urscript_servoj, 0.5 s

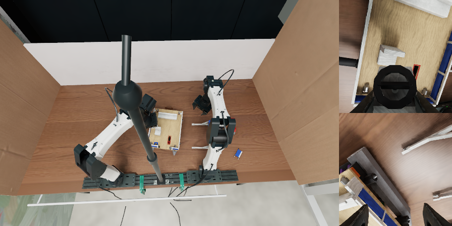R joints -4 107 102 -84 -12 36, 352 -241 187, 2 20 -98, -64 -75 -17, 54. L joints -38 86 86 -70 6 -44, 248 33 231, 20 -28 -94, 5 -95 30, 34. Camera -149 -35 1010, 51 -3 -86, -5 -100 0
servoj([-0.0726, 1.8707, 1.7738, -1.4619, -0.2093, 0.6275]) # right
rq_move(112) # right
servoj([-0.6675, 1.5087, 1.5036, -1.2295, 0.0998, -0.7692]) # left
rq_move(166) # left

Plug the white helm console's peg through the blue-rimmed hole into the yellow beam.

servoj([-0.2169, 1.9808, 1.7915, -1.4755, -0.2075, 0.3083]) # right
servoj([-0.7692, 1.5970, 1.6195, -1.4253, 0.0391, -0.7214]) # left
rq_move(255) # left
